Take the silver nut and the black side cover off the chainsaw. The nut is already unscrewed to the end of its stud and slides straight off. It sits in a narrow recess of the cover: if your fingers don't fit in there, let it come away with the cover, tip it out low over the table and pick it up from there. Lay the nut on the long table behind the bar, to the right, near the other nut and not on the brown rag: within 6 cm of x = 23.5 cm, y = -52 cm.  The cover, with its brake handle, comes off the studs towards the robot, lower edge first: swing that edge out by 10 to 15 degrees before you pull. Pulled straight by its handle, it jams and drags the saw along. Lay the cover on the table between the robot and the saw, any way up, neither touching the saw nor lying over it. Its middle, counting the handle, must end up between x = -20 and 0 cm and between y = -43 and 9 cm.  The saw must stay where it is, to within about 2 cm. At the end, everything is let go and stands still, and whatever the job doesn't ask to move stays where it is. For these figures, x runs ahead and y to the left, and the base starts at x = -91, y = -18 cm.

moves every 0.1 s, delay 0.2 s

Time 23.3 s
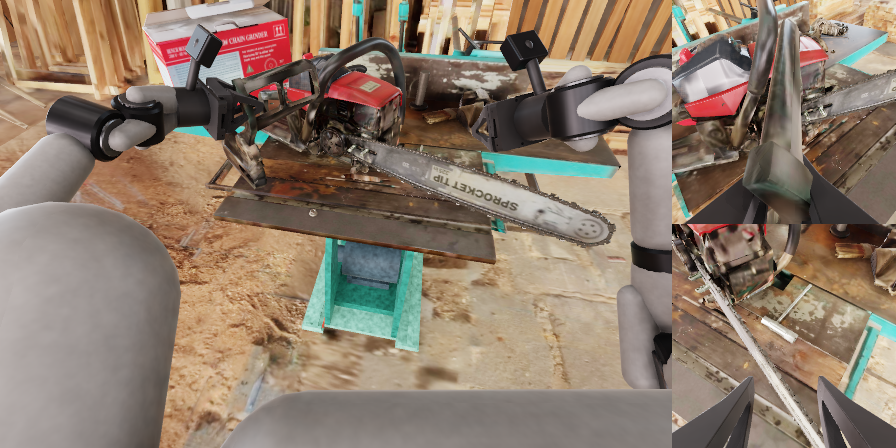C545 R557571374477560577594493533041e589586283 L466565390573527563562512423017e416563271

R465500501497488499500
R467501501497489499500e497488512
R467500501497489499500e496487513
R467501502497489499500
R466500501497489499500
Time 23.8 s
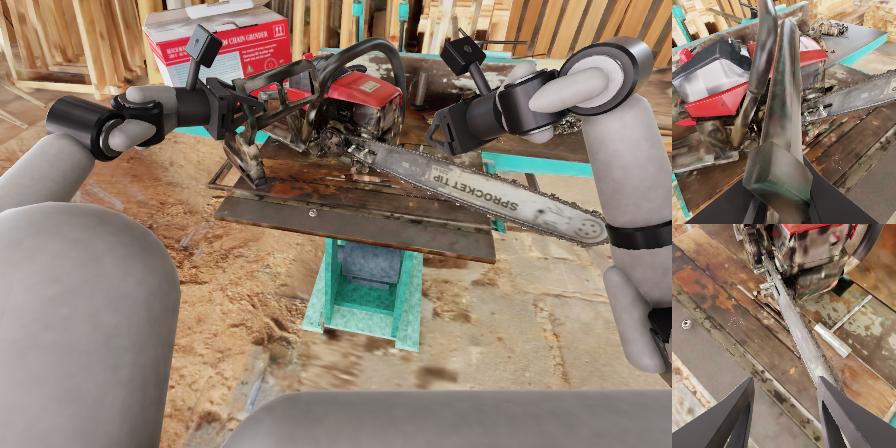C545 R539573374464565567585493553041e589580288 L466565390573527563562512423017e416563271

R468499503498490499500
R467500503498489498500
R467500502497489498500
R470503504498491498500
R469506506498491499500
